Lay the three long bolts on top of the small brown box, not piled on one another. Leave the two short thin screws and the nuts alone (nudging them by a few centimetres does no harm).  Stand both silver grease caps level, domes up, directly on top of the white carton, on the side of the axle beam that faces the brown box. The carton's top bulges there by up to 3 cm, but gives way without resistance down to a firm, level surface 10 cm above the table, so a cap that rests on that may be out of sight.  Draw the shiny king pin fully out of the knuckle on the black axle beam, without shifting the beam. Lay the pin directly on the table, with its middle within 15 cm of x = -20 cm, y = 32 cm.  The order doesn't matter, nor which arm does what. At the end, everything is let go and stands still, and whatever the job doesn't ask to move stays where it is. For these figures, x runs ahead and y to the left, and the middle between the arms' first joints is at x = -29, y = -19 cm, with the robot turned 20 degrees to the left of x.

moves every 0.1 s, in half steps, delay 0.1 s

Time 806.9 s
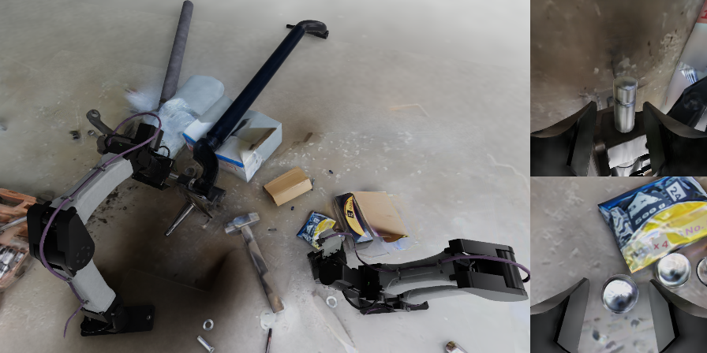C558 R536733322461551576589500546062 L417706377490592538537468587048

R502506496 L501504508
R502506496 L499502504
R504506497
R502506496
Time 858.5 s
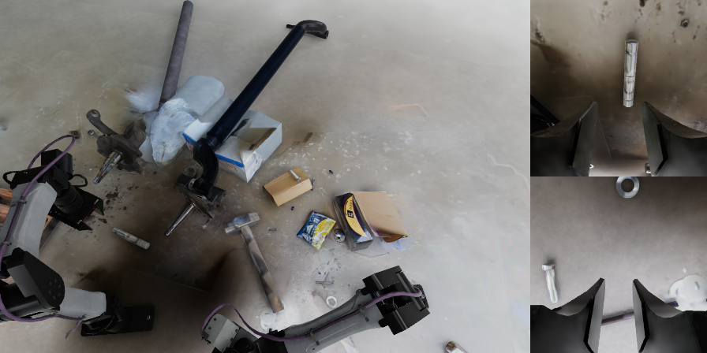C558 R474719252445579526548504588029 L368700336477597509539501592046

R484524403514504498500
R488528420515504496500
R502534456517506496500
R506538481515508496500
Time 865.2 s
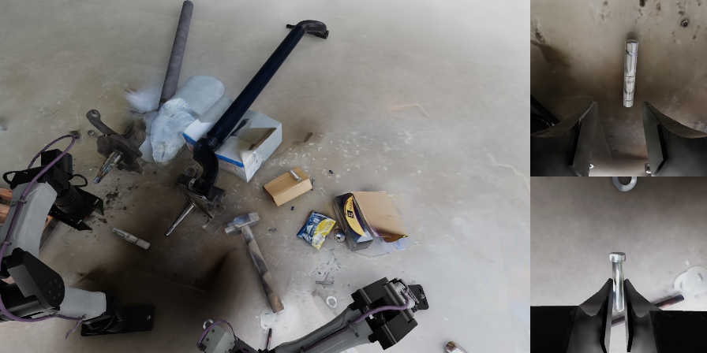C558 R477721257452579538555494583011 L368700336477597509539501592046

R540464642489506507490
R537464640489506509490
R535462639489504511490
R533462639490504513490
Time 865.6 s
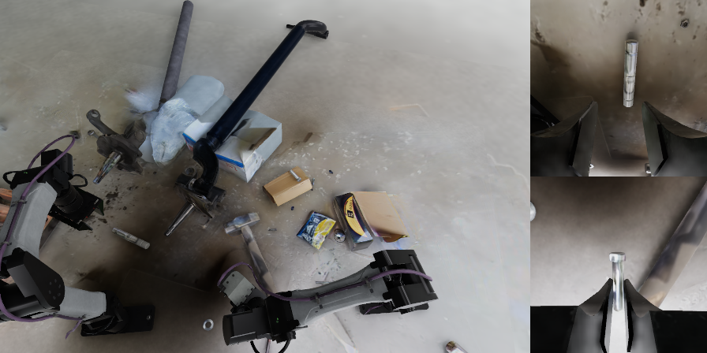C558 R486719285460581543565492575011 L368700336477597509539501592046

R533466639493502511490
R533468641493500511490
R531468641493500511490
R533468641494500513490
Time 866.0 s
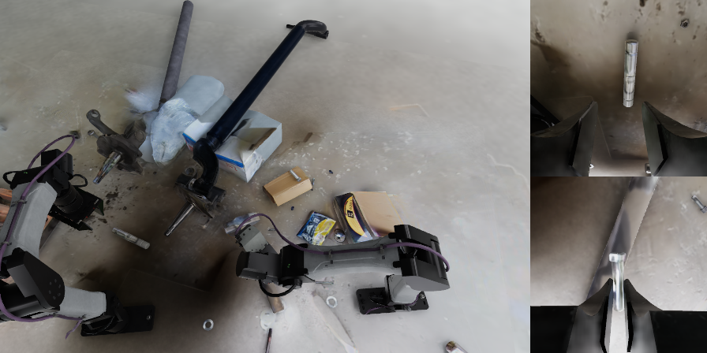C558 R495717312466583545574493567011 L368700336477597509539501592046

R531468641496498514490
R531468639496496514490
R529466641498496514490
R522464646498496514490
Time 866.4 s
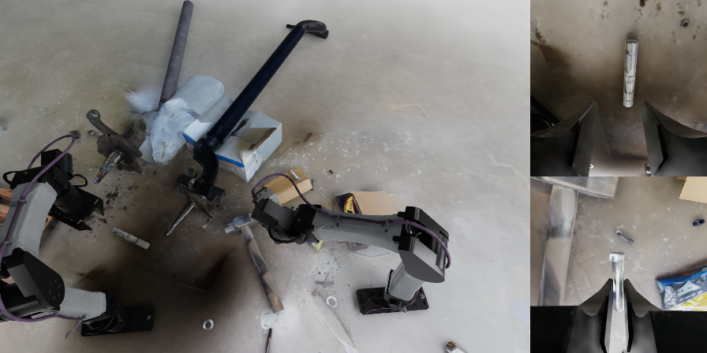C558 R505717338473584546581494558011 L368700336477597509539501592046

R511464653500496514490
R511478651500496512490
R518488643499496510490
R516496625499494508490
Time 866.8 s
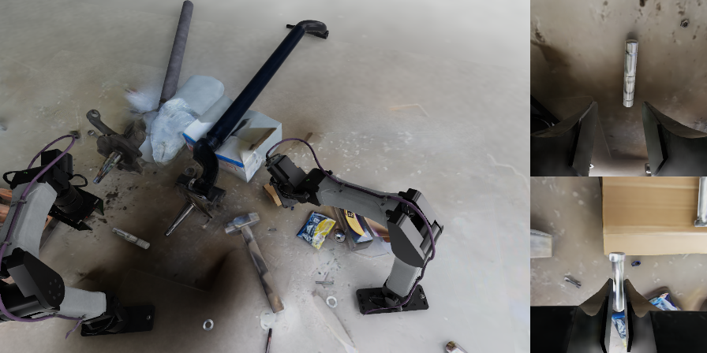C558 R512714365476584549586496550011 L368700336477597509539501592046

R512498610499494508490
R505508573499490508490
R498518546497490508490
R490510519499488508490
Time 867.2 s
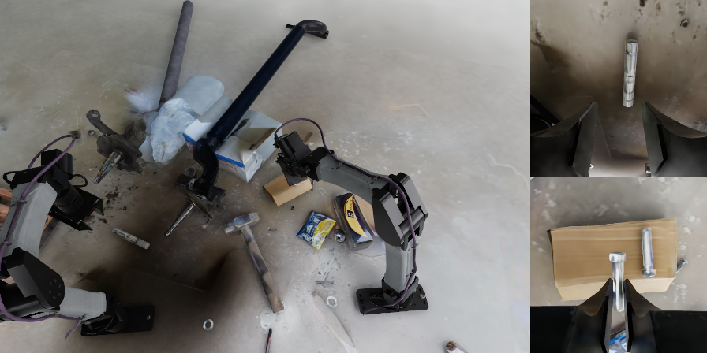C558 R517717383479584549589496545011 L368700336477597509539501592046

R480496512501486510490
R477482507504486513490
R477478509504488513490
R477478509506488513490
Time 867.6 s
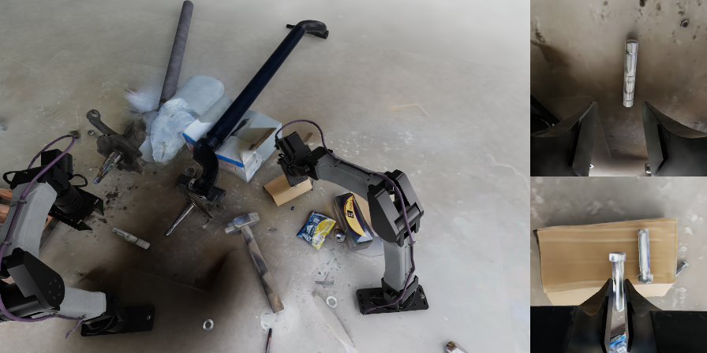C558 R518720383479586547589496546011 L368700336477597509539501592046

R479478509506490513490
R481478510507492511490
R485480510507494509490
R489482507505496507490
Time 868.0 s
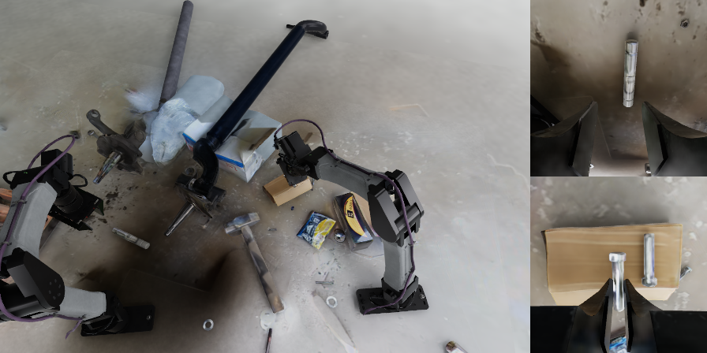C558 R516720384475585546587499549011 L368700336477597509539501592046

R493484505503498504490
R498486504
R500488502
R500488502
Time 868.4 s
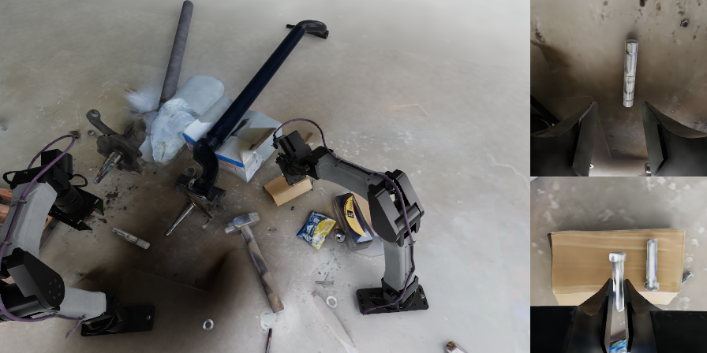C558 R515719384473584546586500551011 L368700336477597509539501592046

R500488502
R500488502
R500490500
R502492500
R502496498
hold
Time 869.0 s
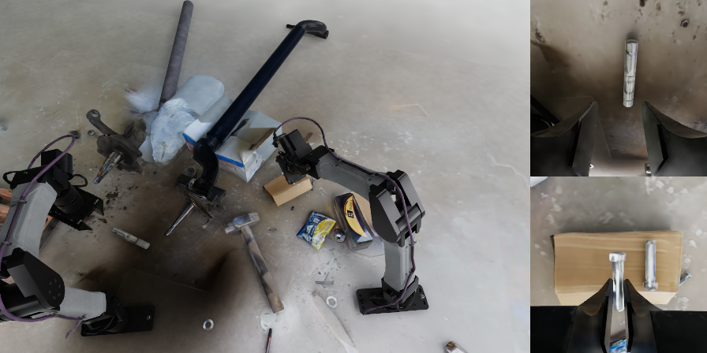C558 R515718385472584547586500551011 L368700336477597509539501592046

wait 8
R496518503500498500490
R491532507
R489540511500494500490
R486548512500494500490
R491550509498494498490
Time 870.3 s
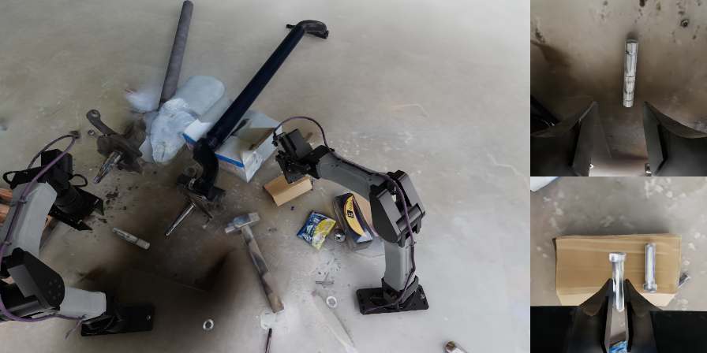C558 R514717386471582549586500551011 L368700336477597509539501592046

R493552505497494496490
R496554501495496495490
R496554499493496495490
R496552499493496495515
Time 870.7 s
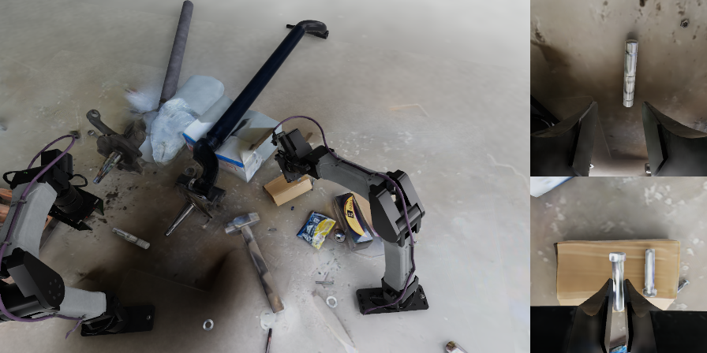C558 R514717387470582550586500552011 L368700336477597509539501592046

R496550499493496495515
R498542500494496497514
R498524500
R498508500
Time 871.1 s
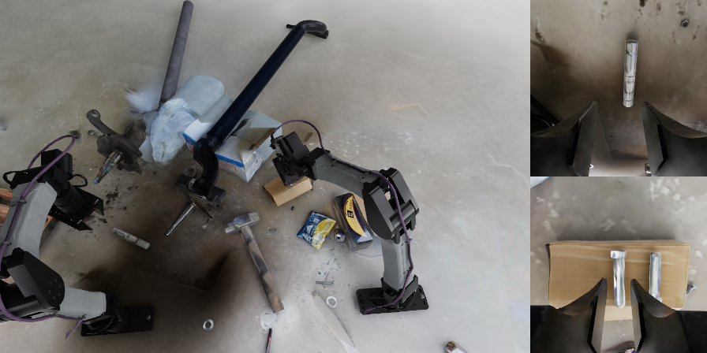C558 R513723387471583547585500553025 L368700336477597509539501592046

R502504498
R504506497
R505508495
R505506495
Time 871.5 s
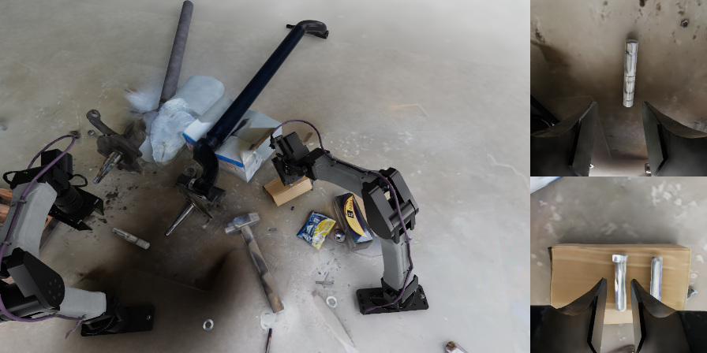C558 R513723387470583547585500553025 L368700336477597509539501592046

R502504496
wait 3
R500472498
R500444498
R510418465498490498500
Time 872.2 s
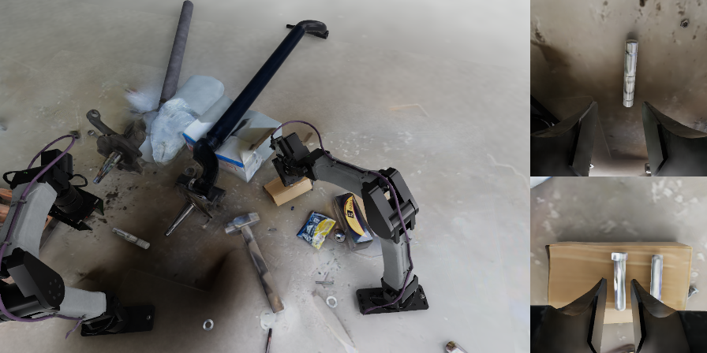C558 R513723387471583547585500553025 L368700336477597509539501592046

R521394430498480498500
R538412376498464498500
R549432337498450498500
R550472311497442496500
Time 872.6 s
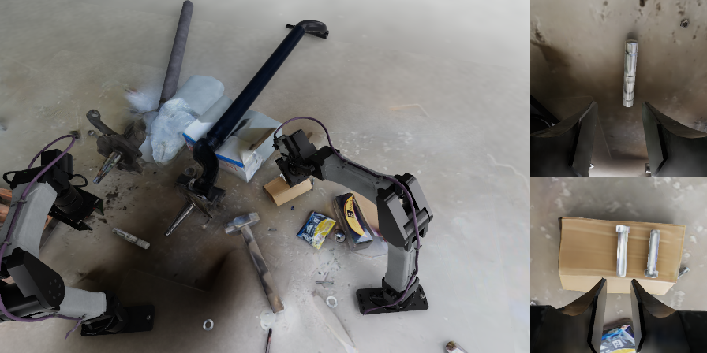C558 R518714378467584544580500560025 L368700336477597509539501592046

R538496309495436495500
R536510313496436498500
R537510321498436500500
R538510325500438500505
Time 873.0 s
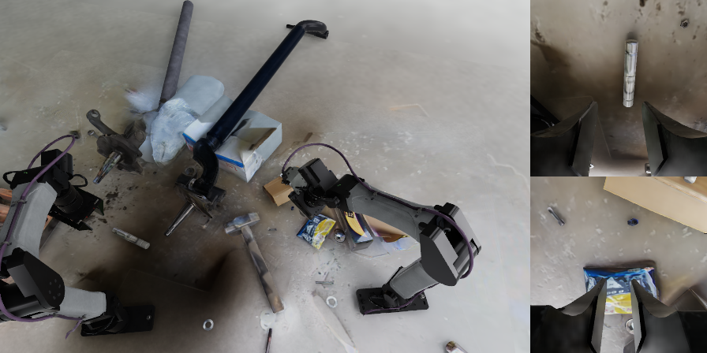C558 R527716348460587529559500580025 L368700336477597509539501592046

R536510329500438502505
R540518330500440500500
R546526328498442498500
R546532347497448496500
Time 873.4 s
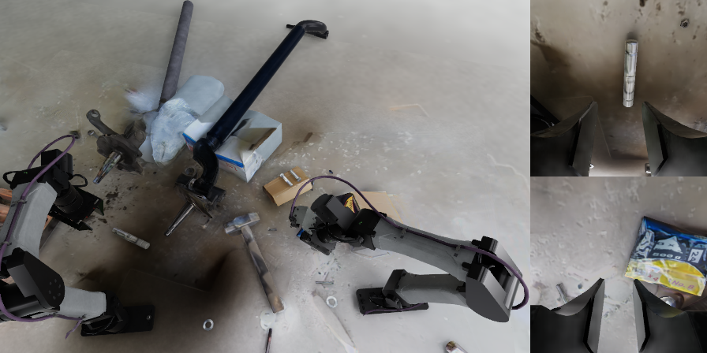C558 R532720321452586516532500595030 L368700336477597509539501592046

R545536365497456494500
R536540404497470494500
R533542432497482494500
R522526469499496496500
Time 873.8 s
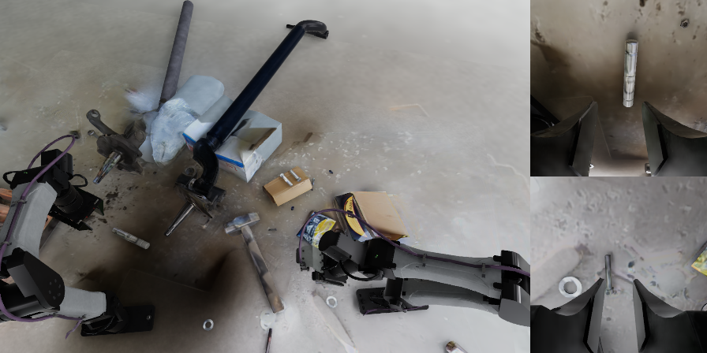C558 R538726301451587503506500600030 L368700336477597509539501592046

R510508487
R496492499503504504500
R494488501503504504500
R496490501503504504500
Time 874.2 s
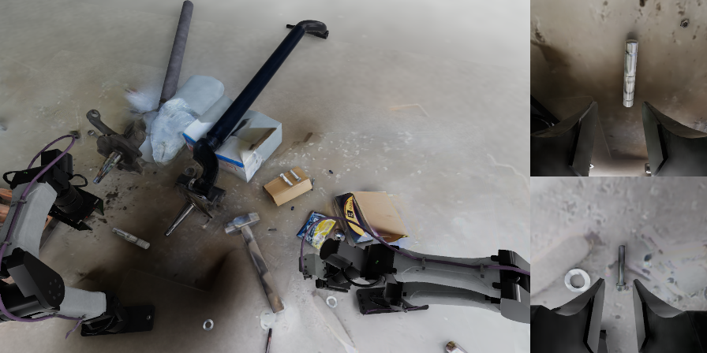C558 R540730298453589500504502600030 L368700336477597509539501592046

R496490501503504504500
R496490501
R498494504
R499498504
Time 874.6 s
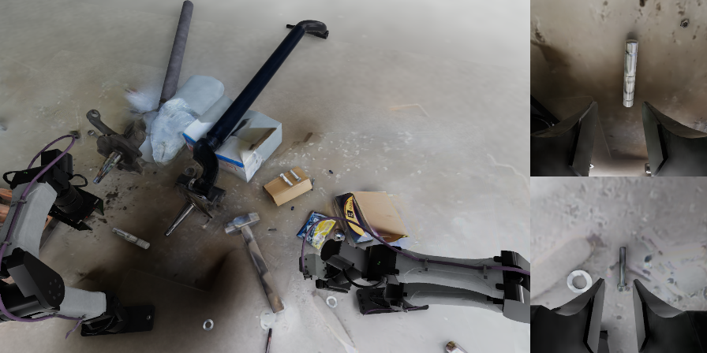C558 R540729298452588501505502600030 L368700336477597509539501592046

hold
hold
hold
hold
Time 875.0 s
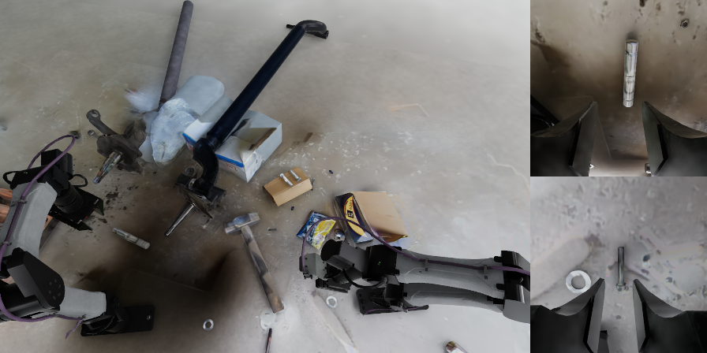C558 R540729298452588502506501600030 L368700336477597509539501592046

R496516501
R494532501
R494540501
R496542501
R492526501
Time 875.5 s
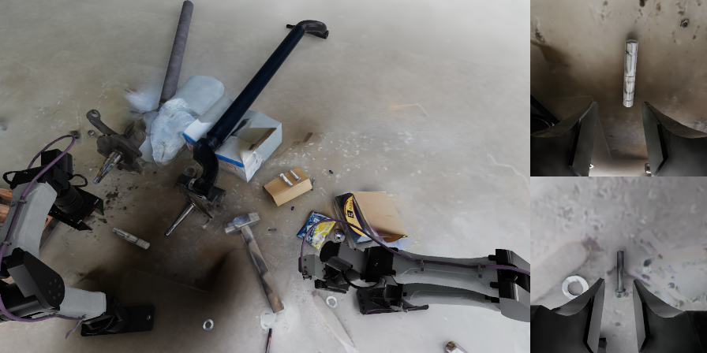C558 R540732298452588502506501600030 L368700336477597509539501592046

R492514503
R494508501
R500508500
R504510499
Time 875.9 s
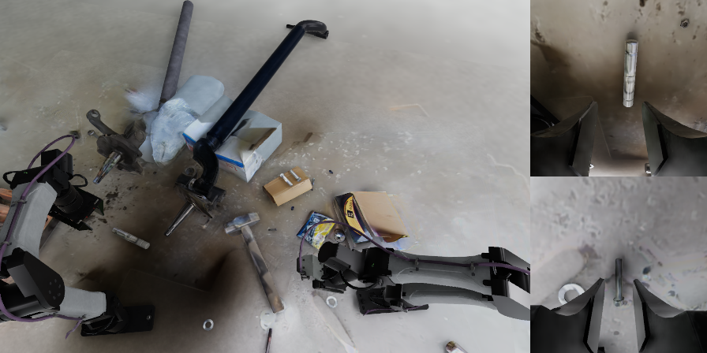C558 R538733299450587502506500600030 L368700336477597509539501592046

R506512497
R506510497
R504506499
hold
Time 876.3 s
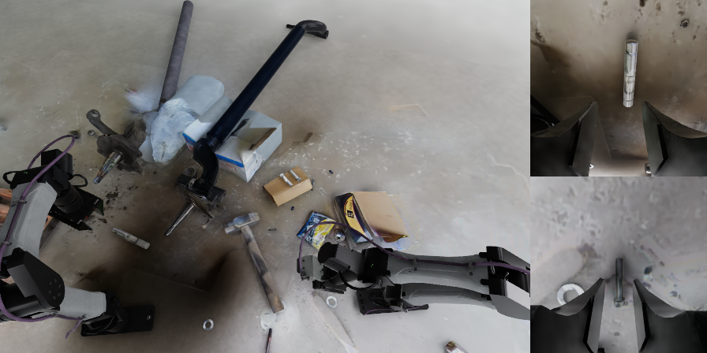C558 R539735298452587502506501600030 L368700336477597509539501592046

hold
hold
R500500500500500500470
R500500500500500500470
R500500500500500500484
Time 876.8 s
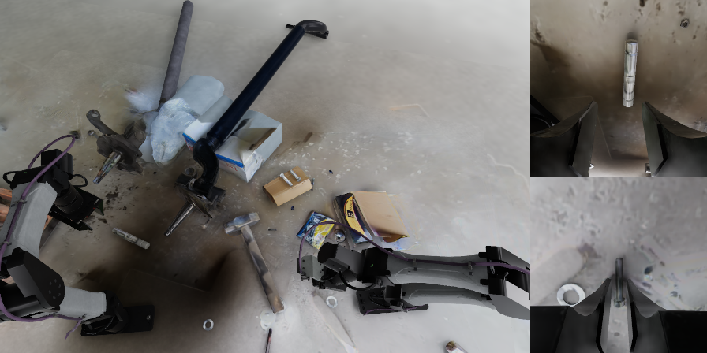C558 R539735298452587502506501600011 L368700336477597509539501592046

R500500500500500500494
R500500500500500500494
R500500500500500500494
R500474500
R500448500
R488418531500510498494
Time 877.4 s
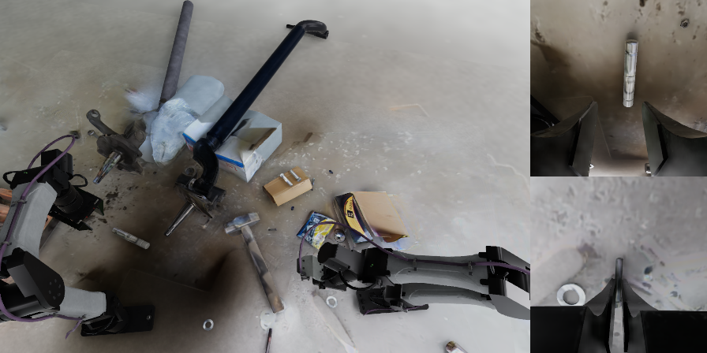C558 R539734298452588502506501600006 L368700336477597509539501592046

R474396561500520498494
R467410605499536494494
R468440627496544487494
R469464637494548485494
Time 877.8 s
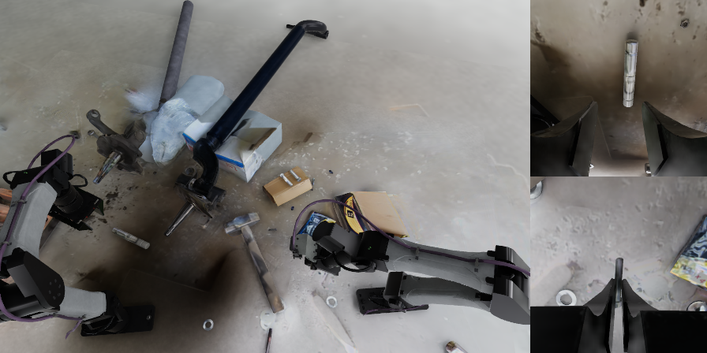C558 R531720310450586510520500598006 L368700336477597509539501592046

R462470642493550489494
R457470648495552491494
R455472651497556494494
R455476651495560493494
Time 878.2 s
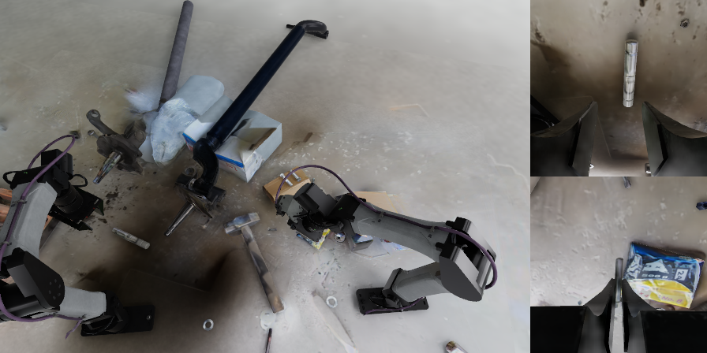C558 R522717335458589520544501590006 L368700336477597509539501592046

R459480650493562491494
R463484649493562491494
R468490643491562491494
R479500620489558491494
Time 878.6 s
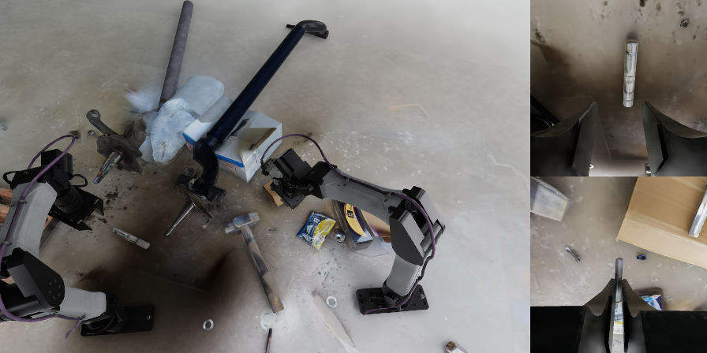C558 R510714361465589531567501574006 L368700336477597509539501592046

R489508603489552489494
R504522567487542488494
R513532544489532489494
R524528517489522489494
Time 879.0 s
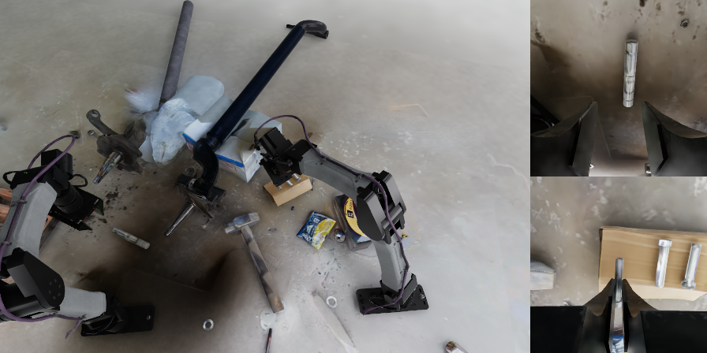C558 R503715378473589536582502558006 L368700336476597509539501592046

R525516507491514491494
R524504505495510493494
R521498507497508494494
R519498506497508494494
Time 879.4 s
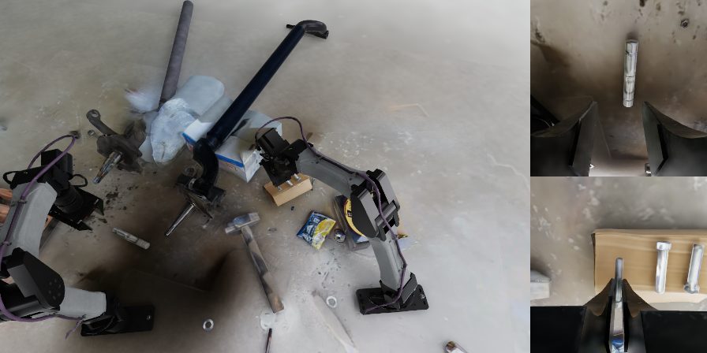C558 R504718379476591535584501554006 L368700336476597509539501592046

R519498506497508494494
R518500504497506496494
R514504500497504496494
R508508497
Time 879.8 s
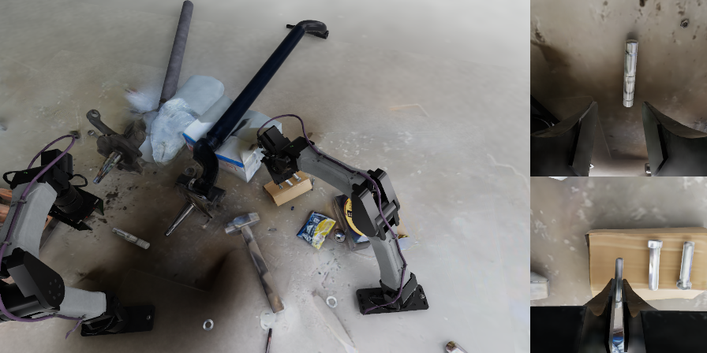C558 R506717380478591535586501551006 L368700336476597509539501592046

R502504498
hold
R496498499
R496496501
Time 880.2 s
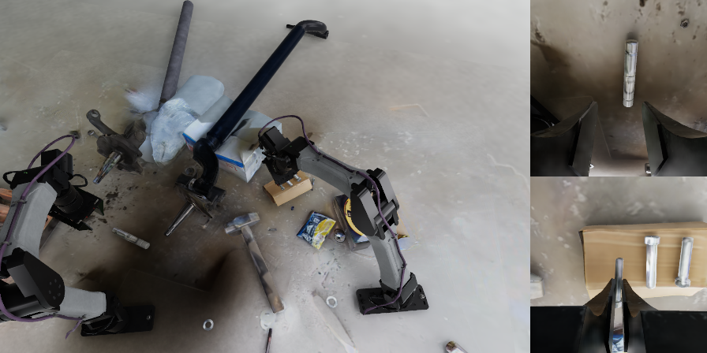C558 R507718380480592534586500550006 L368700336477597509539501592046

R498498500
R498496500
R498496500
R498498500
R498498500
hold
R494512503502496500494
R489528507502494502494
R489536509502492502494
R487546510500492500494
R489542507500492500494
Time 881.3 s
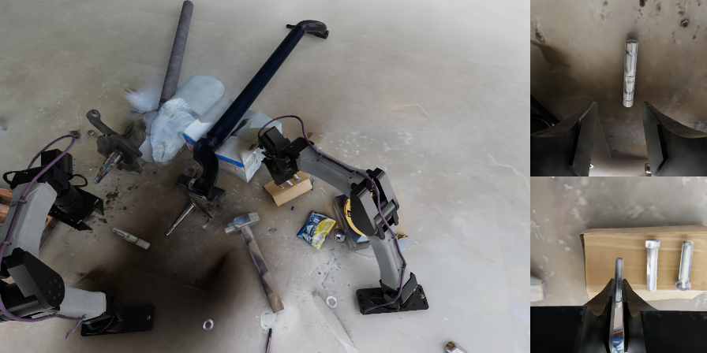C558 R506719381480592535586500551006 L368700336476597509539501592046

R491534505498492500494
R492520503500492502494
R492516503500492502494
R492514503500494502520
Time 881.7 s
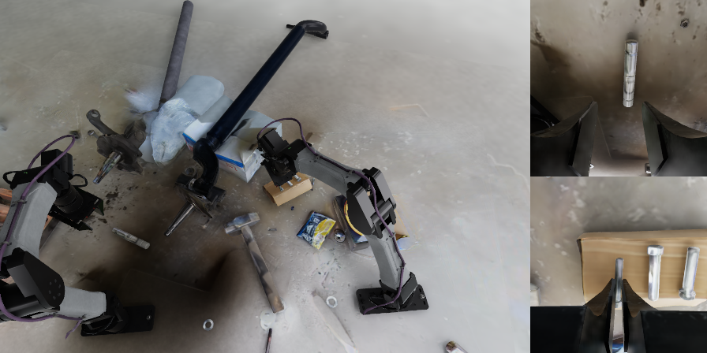C558 R506722381480592534586499551006 L368700336476597509539501592046

R492514501500494502520
R494512501500494502517
R496510499
R498484498
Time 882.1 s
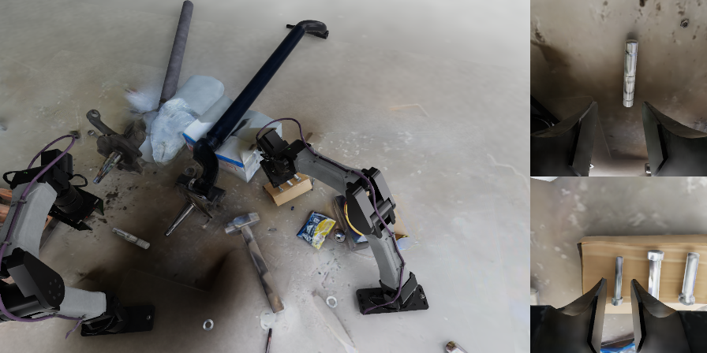C558 R505723382479591535585499553025 L368700336476597509539501592046

R499456496
R504414484
R511378473
R531378447494498497500
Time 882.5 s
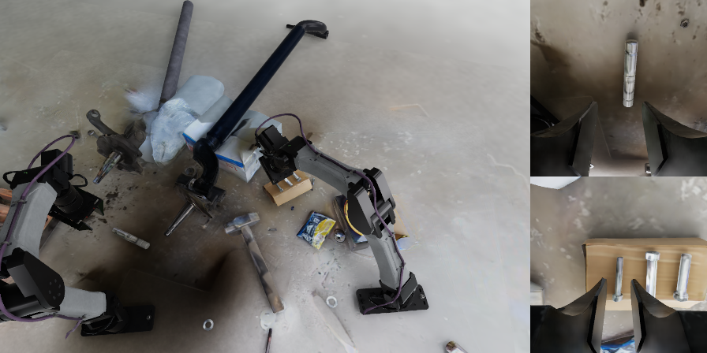C558 R504717383478591536585499553025 L368700336476597509539501592046

R546378425492500497500
R552388422494500497500
R548396425
R534430440
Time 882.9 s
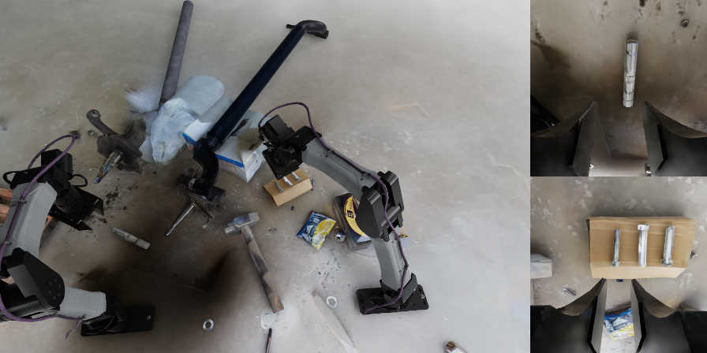C558 R509703379479591536585499553025 L368700336476597509539501592046

R524462451494500497500
R515482460492500497500
R512482465492500497500
R510476469
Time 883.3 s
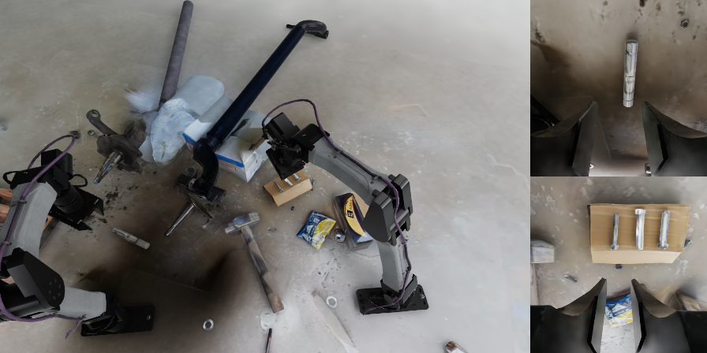C558 R511700376479591536585499553025 L368700336476597509539501592046

R510476471
R505474476
R504474484
R501480492
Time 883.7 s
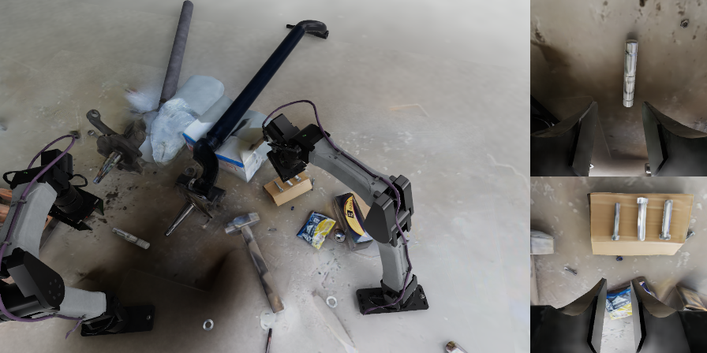C558 R512699373480592533584499554025 L368700336476597509539501592046

R500490498
R498496502
R496498503
R496498503
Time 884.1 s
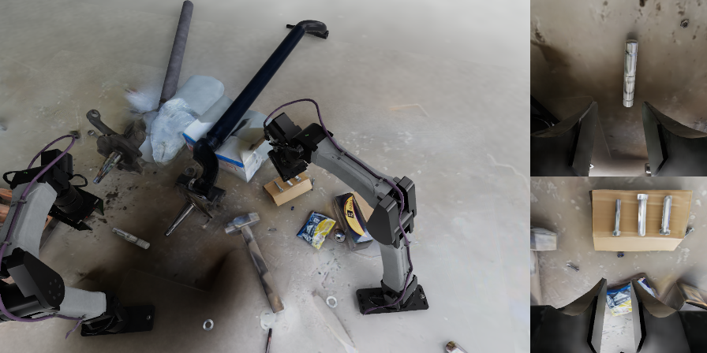C558 R512697372480592534585499553025 L368700336476597509539501592046

R496498503
R498500504
hold
hold
